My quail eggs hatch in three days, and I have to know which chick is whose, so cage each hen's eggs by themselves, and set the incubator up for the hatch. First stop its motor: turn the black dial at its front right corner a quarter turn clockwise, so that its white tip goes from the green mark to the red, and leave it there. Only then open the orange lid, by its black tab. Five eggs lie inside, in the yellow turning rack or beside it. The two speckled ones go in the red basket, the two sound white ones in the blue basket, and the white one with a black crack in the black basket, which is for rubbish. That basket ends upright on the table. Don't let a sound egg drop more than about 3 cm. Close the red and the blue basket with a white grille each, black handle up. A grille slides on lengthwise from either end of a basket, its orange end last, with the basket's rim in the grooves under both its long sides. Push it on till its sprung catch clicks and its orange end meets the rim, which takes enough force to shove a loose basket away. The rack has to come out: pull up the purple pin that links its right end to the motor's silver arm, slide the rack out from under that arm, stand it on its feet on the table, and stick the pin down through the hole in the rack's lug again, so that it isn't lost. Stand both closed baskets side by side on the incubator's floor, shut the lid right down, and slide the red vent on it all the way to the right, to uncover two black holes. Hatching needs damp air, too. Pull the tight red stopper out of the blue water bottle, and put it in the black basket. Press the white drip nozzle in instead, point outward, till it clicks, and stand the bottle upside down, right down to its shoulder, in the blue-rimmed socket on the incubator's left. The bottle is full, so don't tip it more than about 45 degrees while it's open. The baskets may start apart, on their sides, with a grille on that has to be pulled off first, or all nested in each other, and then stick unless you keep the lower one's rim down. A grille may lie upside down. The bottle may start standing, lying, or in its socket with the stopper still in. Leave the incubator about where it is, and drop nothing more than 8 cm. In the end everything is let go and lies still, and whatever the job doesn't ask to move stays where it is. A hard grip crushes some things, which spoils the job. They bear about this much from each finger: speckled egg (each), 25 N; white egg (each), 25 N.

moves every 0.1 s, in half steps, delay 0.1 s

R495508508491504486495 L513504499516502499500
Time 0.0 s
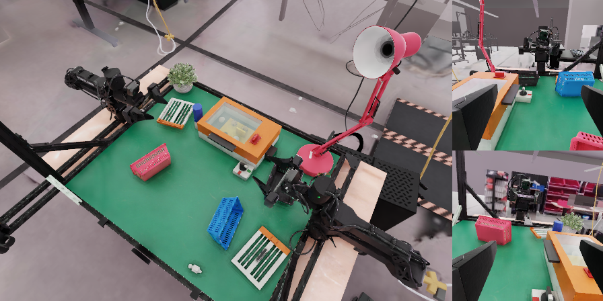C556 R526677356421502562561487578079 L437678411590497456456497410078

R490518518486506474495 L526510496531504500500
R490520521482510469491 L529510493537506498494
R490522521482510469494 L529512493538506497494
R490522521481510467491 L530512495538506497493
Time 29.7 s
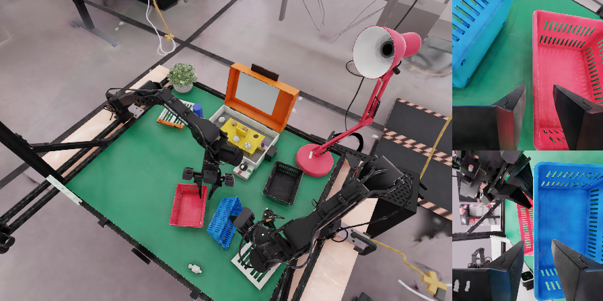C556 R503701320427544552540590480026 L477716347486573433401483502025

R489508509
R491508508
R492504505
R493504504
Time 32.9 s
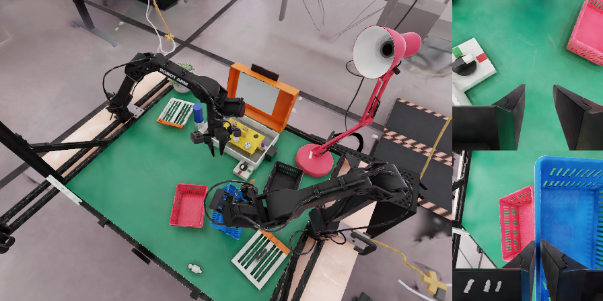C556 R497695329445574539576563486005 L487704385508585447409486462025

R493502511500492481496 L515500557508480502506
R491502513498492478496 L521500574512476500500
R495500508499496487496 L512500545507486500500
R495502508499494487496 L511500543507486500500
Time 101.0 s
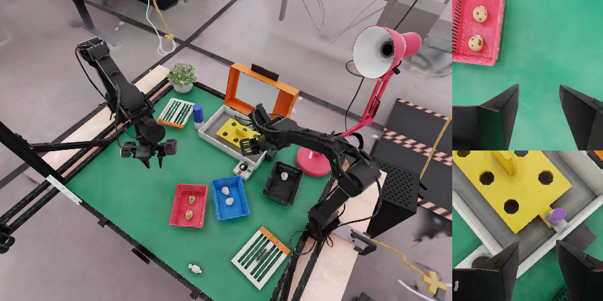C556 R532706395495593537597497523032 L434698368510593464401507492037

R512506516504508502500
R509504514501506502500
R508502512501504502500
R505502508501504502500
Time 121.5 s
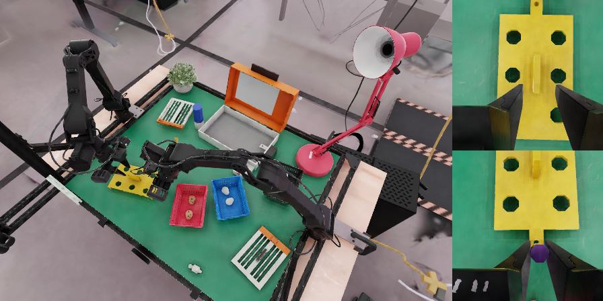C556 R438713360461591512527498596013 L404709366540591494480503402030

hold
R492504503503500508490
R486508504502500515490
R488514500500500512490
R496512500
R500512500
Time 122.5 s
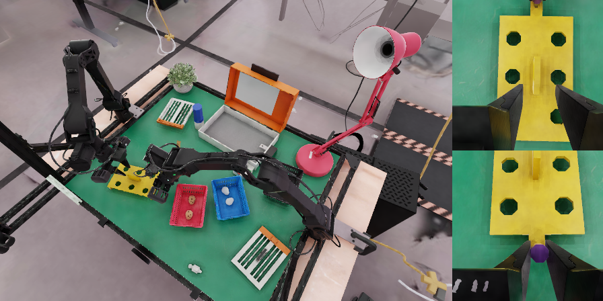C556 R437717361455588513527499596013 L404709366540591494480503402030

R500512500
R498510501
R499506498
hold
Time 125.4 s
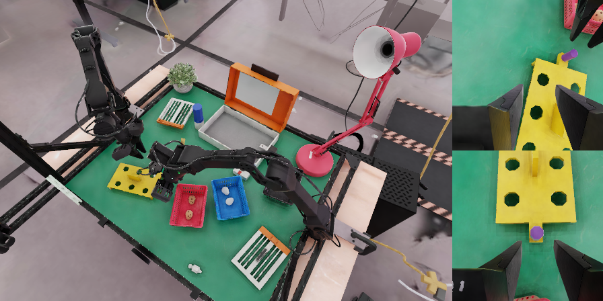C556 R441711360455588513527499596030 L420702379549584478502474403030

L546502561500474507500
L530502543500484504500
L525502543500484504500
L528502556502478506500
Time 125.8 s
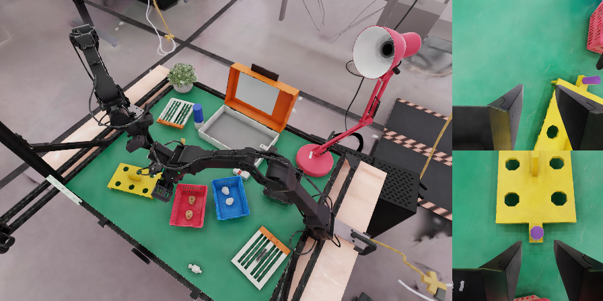C556 R441711360455588513527499596030 L426702388548586485516474405030

L536504567502474506500
L521502541500484504500
L515504543500484504500
L518502558499478506500
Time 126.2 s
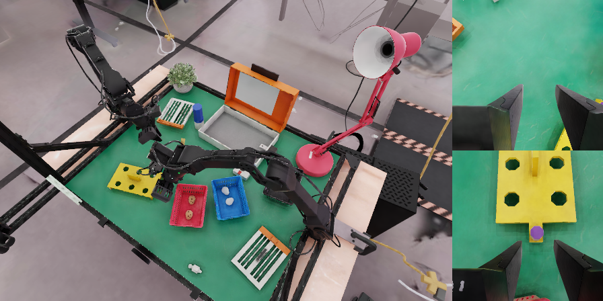C556 R441711360455588513527499596030 L432703398547588492531475408030

L520504568500474507500
L515502569498474508500
L510504572498474508500
L508504568497474507500
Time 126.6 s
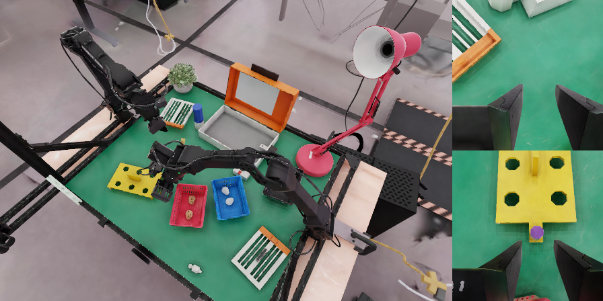C556 R441711360455588513527499596030 L436703411543590499548476416030

L502504567497474507500
L499502569497472507500
L497504559497476507500
L491504560496474505500
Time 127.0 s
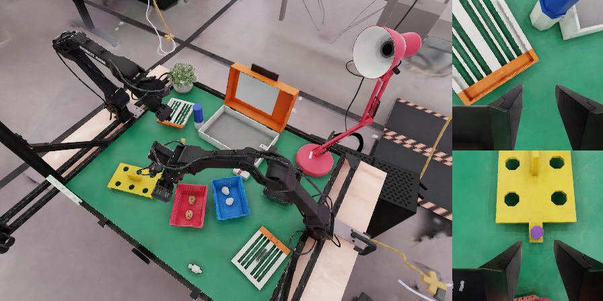C556 R441711360455588513527499596030 L438703425539592505564477427030

L485504566494470506500
L487502554496476505500
L484504553494474506500
L478504559493472507500
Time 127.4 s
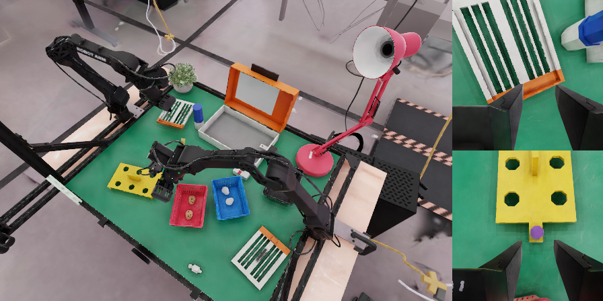C556 R441711360455588513527499596030 L436703436534593509578477441030

L481504548494476506500
L481508538495480510500
L483510537494482513500
L485508536492482514500
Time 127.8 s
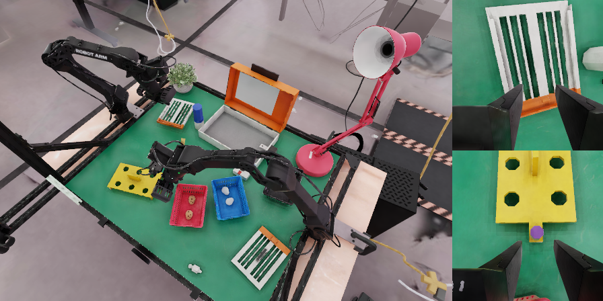C556 R441711360455588513527499596030 L433704446527596510588480456030

L491506520495490508500
L491510513494492513500
L490514511492494521500
L491514513492492521500
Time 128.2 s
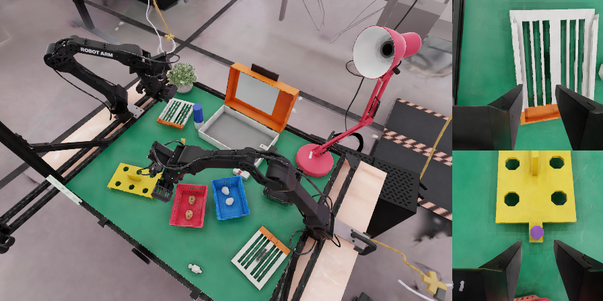C556 R441711360455588513527499596030 L431706450517598508592487464030

L494510509495496515500
L496508505496496512500
L497508502496498512500
L495508503494498513500
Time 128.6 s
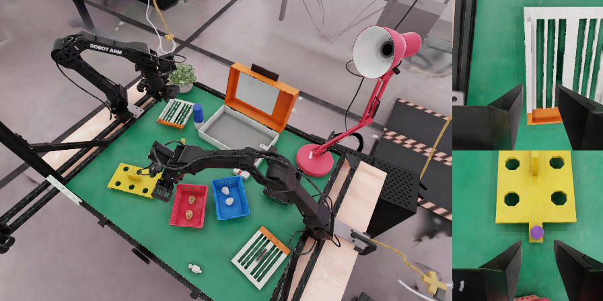C556 R441711360455588513527499596030 L430708452506600505595495468030

L495508503494498513500
L498508504494496513500
L497508502496498512500
L498504501
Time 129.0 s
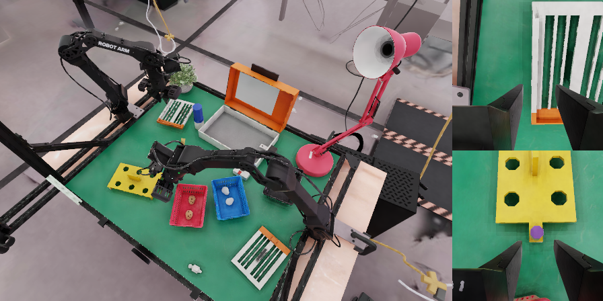C556 R441711360455588513527499596030 L429710452497600501595503470030

hold
hold
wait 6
L500516500
L501528502
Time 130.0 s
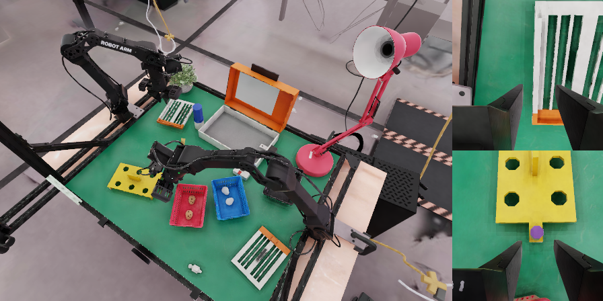C556 R441711360455588513527499596030 L429710452495600500595504470030

L498532501
L498522501
L500518500
L500516500
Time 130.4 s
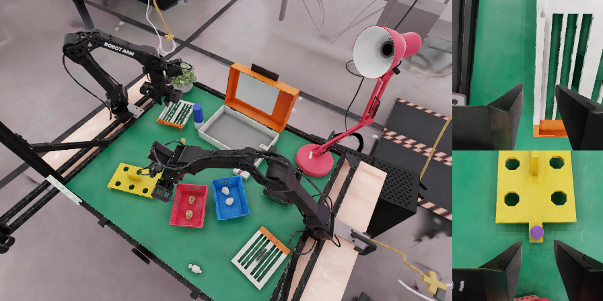C556 R441711360455588513527499596030 L429715453495600500595505470030

L500514500
L500512500
L500512500
L500510500
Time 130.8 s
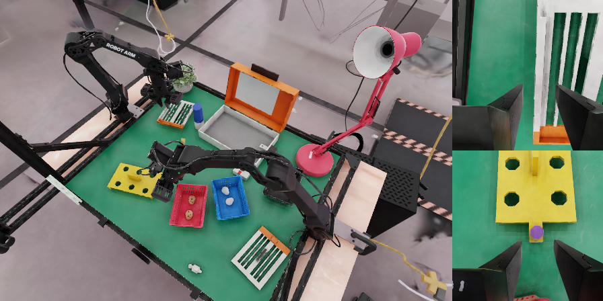C556 R441711360455588513527499596030 L429718453495600500595505470030

L500510500
L502508499
L499504498500500500470
L499502498500500500470
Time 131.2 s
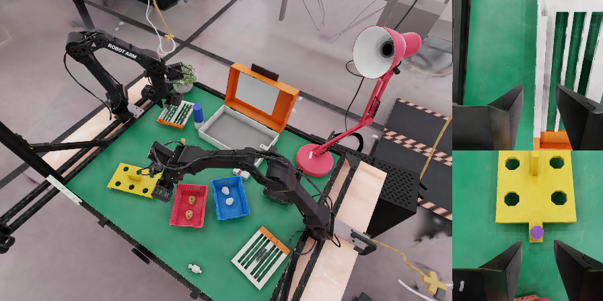C556 R441711360455588513527499596030 L429719453495600500595505470030

L499502498500500500482
L500500500500500500494
L500500500500502500494
L500500500500500500494
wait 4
R514486510515496502500
R526472519529490505500
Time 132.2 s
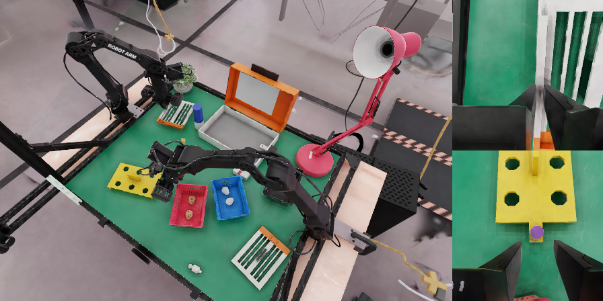C556 R441711360455588513527499596030 L429720453496600500595504469007

R532466525535490506500 L499470498
R528468522530490507500 L499440498
R525476517525492506500 L500436500
R523480514522494505500 L500438496499500498494
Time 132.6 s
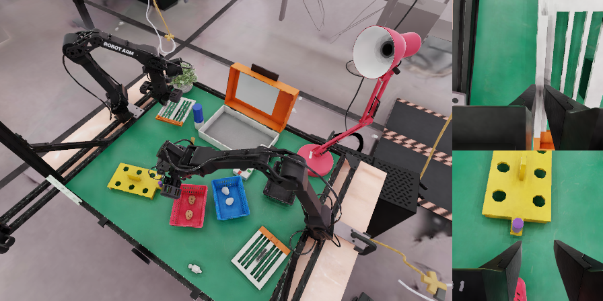C556 R446705363449582526520481596030 L429714452496600500595504470007

R522478517524494504500 L502432492500502496494
R522476517525494506500 L505426490498502494494
R516486511517496504500 L502452492
R515484509517494504500 L509464473492502488494
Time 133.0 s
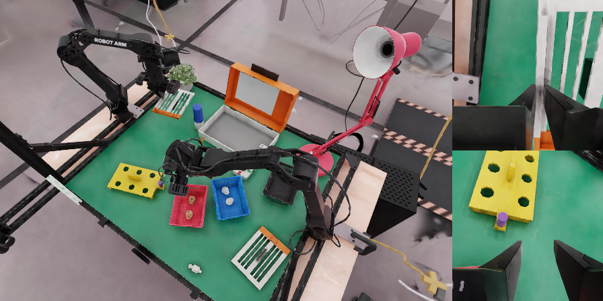C556 R451700367444574537516465593030 L429700451497600500595503469007

R520478513521494503500 L513462454490504480494
R521476515524492504500 L518456446488504477494
R521474515527492504500 L518462443487502475494
R523472514529492505500 L520466438486504474494
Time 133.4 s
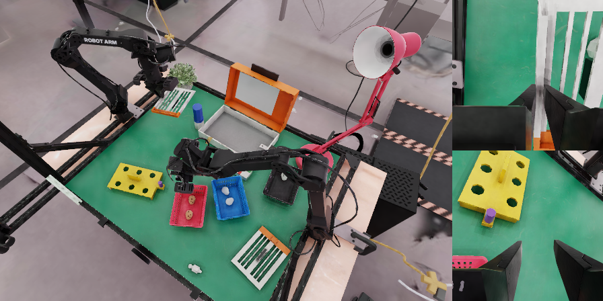C556 R454696369440567544512453588030 L432692442510599493594489467007

R521476510525494506500 L515472445488504477494
R520476509525494506500 L518474446488504477494
R521470510528492506500 L520474438486504474494
R519474512525492506500 L515478445488504477494
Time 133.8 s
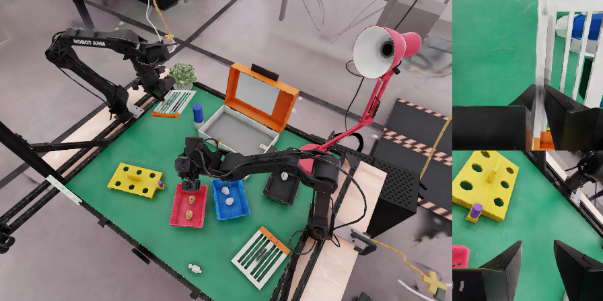C556 R458691371434556551509439579030 L435686431526595484589470466007

R517476508525492506500 L516476447488502477494
R519472507528492506500 L519476440488504474494
R518476505522494505500 L516480447491504478494
R518476505523492507500 L516480447488504477494
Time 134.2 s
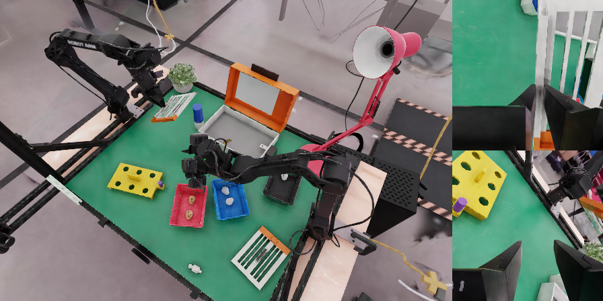C556 R461686372430544555508427568030 L438681421539589476583455467007

R519472507528492506500 L518478439486504474494
R515476505525492506500 L516482447488504477494
R515476502524492504500 L517484449488502477494
R519472504528492506500 L519482440487504473494
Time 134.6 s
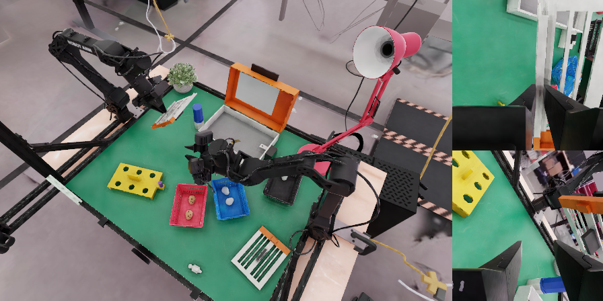C556 R465681374424531558508416554030 L441677409554578467572438470007

R515474505525494506500 L514484448489504479494
R515474502525494506500 L517486449488502477494
R517470501528492506500 L519486440487504473494
R515478502524492504500 L514490448489504476494
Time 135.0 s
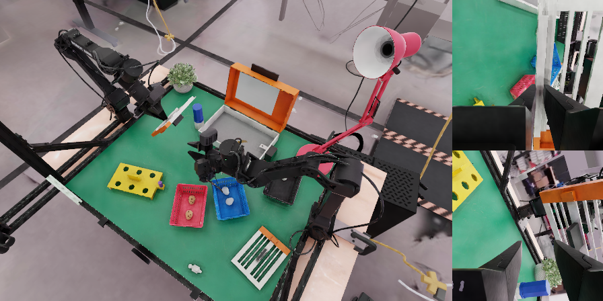C556 R468675374420517557509408539030 L444674398564565460560424474007

R513476501524492504500 L517490449488502477494
R514472500528492506500 L520494438486504474494
R513476499525492506500 L514494448489504479494
R513476499525492506500 L516494450489502479494
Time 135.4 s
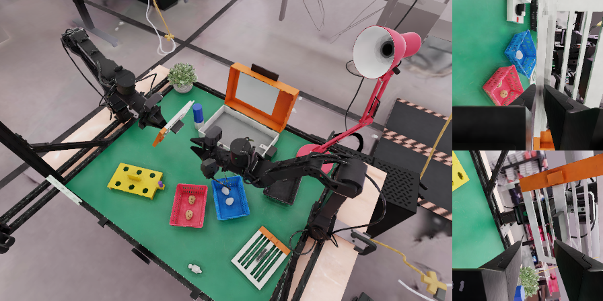C556 R470670374416504554510403523030 L448672386573549453545413480007

R514474496528490506500 L518494439487504473494
R511478498522494505500 L514496448488504477494
R506476491522494505500 L513492454489504479494
R506478487524492504500 L513496454490502480494
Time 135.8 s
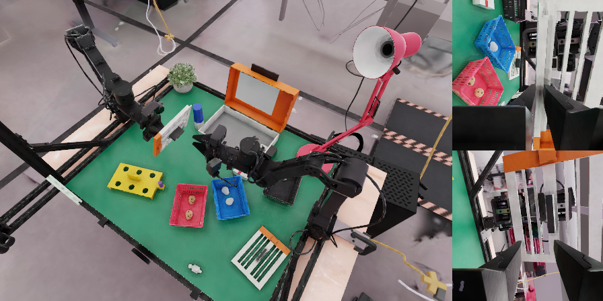C556 R472665374413492548514401508030 L450672376579533448530406486007

R506476487524492504500 L512498455490502480494
R503486493514496503500 L508496476494502487494
R494494487506498501500 L503500493
R490498480
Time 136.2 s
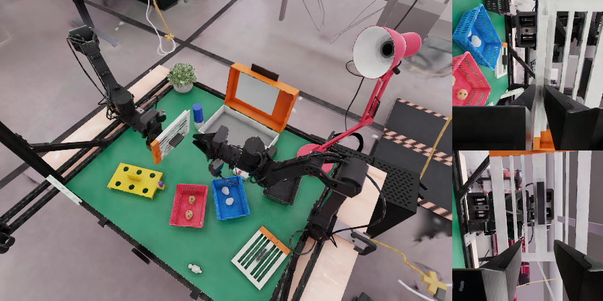C556 R473661371411484543516401496030 L452671370581522445520402490007

R488498477503500501500
R491496482
R491498486503500501500
R495498492
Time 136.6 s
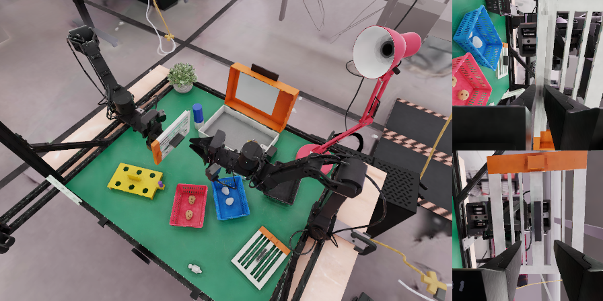C556 R471661367411483542517402495030 L452671370581522445520403490007

R495498492503500501500
R495498492
R495496492
R496498493501498502500
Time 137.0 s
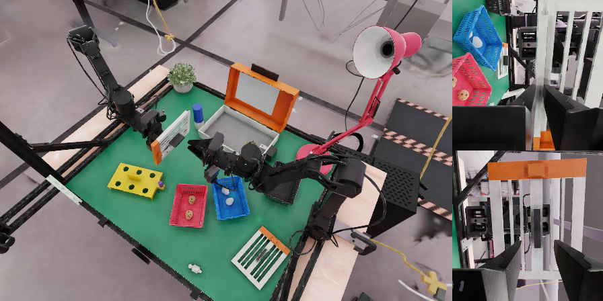C556 R470660366411482542517402493030 L452671370581522445520403490007

R498500497
hold
hold
hold
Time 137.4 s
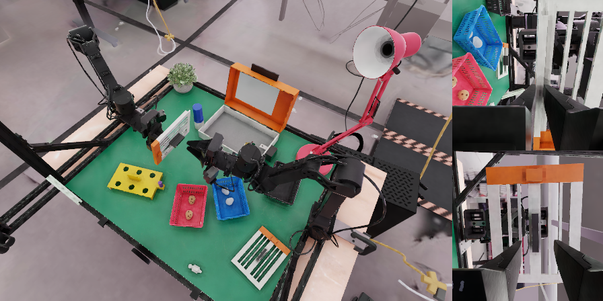C556 R469660365411481541517402492030 L452671370581522445520403490007

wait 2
R483498506
R471496511500502500500
R476492511
R482494509
R481494507
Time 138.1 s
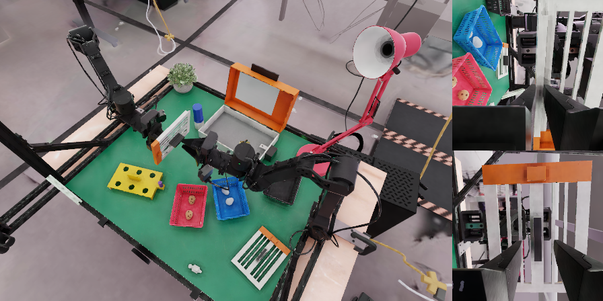C556 R465660366411481541517402493030 L452671370581522445520403490007

R481494507
R489496505501502502500
R490496504
R490496504
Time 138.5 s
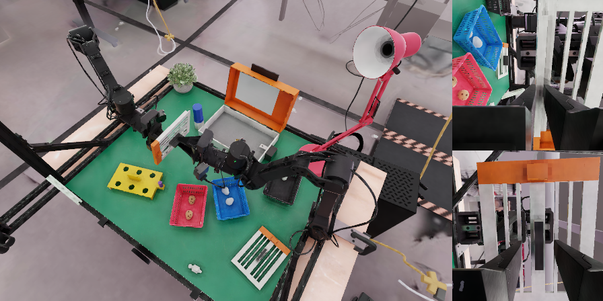C556 R462659368411481542518402492030 L452671370581522445520403490007

R490496504
R492496505
R492498505
R490498504
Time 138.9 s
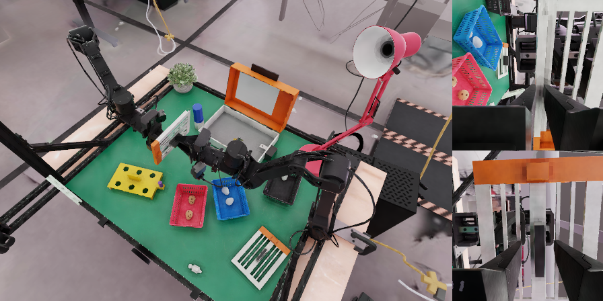C556 R460659368411481542518402492030 L452671370581522445520403490007

R494498502500500500470
R497498499500498500470
R500498500500500500483
R501498502500500500493
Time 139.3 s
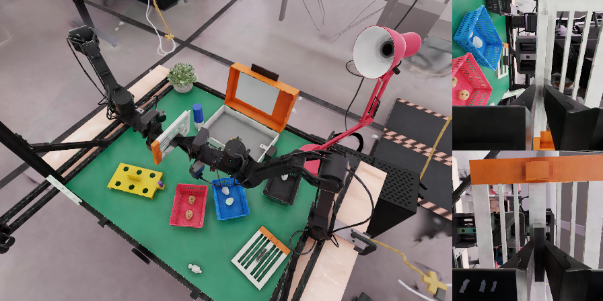C556 R459659369411481542518402492008 L452671370581522445520403490007

R500498500500500500493
R500498500501500502493
hold
hold
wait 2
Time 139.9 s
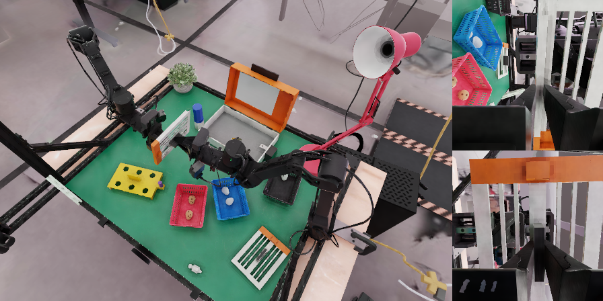C556 R459658369411480542518402491008 L452671370581522445520403490007

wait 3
L501500502500500500520
L500500500500500500520
L500500500500500500516
hold
hold
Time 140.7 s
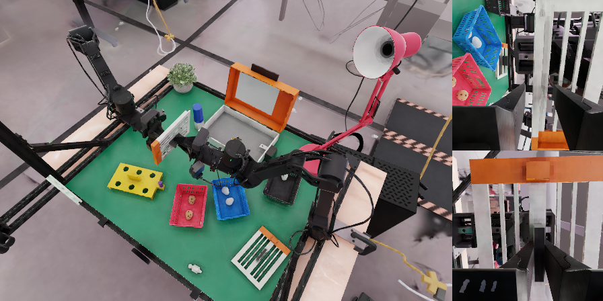C556 R459659369411480542518402491008 L452671370581522446520402490025

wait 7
R492506472497498495493 L482500516502502499500
R482512442495496489493 L464500530505506497500
R480514439494496487493 L464502532507506496500
R497524443494492480493 L494512520514512491500
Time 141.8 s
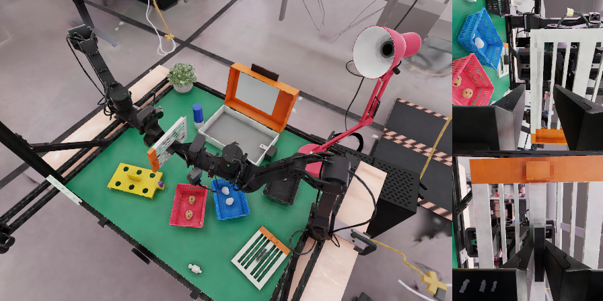C556 R457660362410485540513401494008 L448671374580522444518402488026

R510532441492490472493 L520522513519518485500
R510526453494490475493 L523520509516518488500
R517528456493490474493 L528522506517520487506
R528534454492488469493 L538528504520522483506
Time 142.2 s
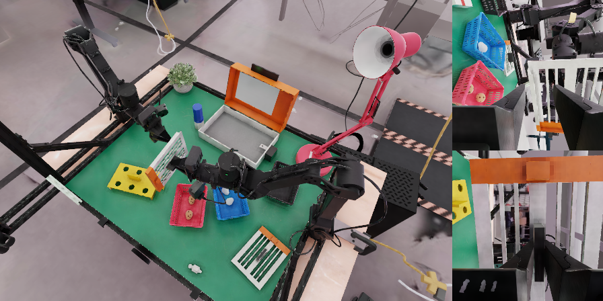C556 R458665351406502535497400499008 L450675376575522438508403476027

R535544447491486463493 L544534505525526479506
R536544449490486461493 L544532505525526479500
R535540451491486463493 L544532505525526479500
R535540451491486463493 L544530503525528477500
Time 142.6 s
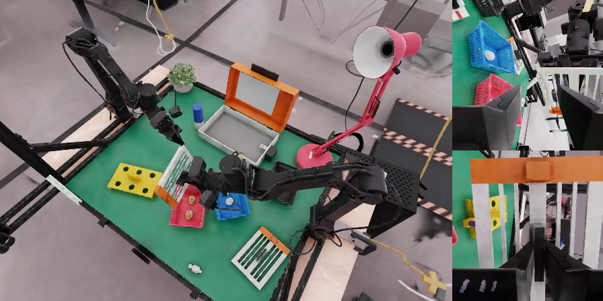C556 R464672343407524527476403503008 L457681378568523430493408462033

R537540450491486463493 L544532503525528479505
R537540450491484463493 L542532502525526479505
R538540452491484463493 L540532500525526479506
R538540452491486463493 L539534499525526479500
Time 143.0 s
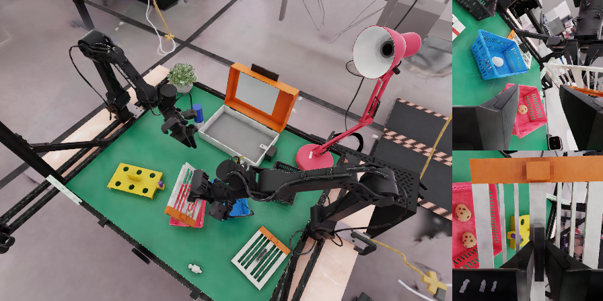C556 R472680333414549515451413506008 L466688379557527422472418451037

R538540452493486462493 L537532495525528479500
R539540449494486464493 L536532494525526479500
R539540449494486464493 L535532492525526479505
R539540449494486461493 L533534493526526481505
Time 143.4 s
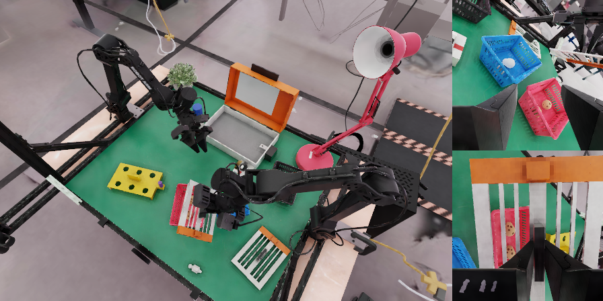C556 R480688322431573503428431504008 L474696379545534418449434444041

R540540451494484461493 L531532490525526479506
R540540451494486461493 L532532487525526479500
R539540449495486463493 L531534485525526479500
R540540451495486463493 L530534483525526479500
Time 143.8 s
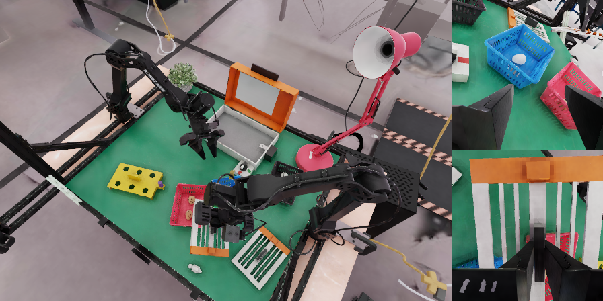C556 R488696312453588494412453498008 L480704377535543417431452446048

R541542453494486461493 L528532480525526479505
R542540454494486461493 L525532479525526479505
R549540464497486462493 L525534479525526479506
R555538475498486463493 L526534481526524481500
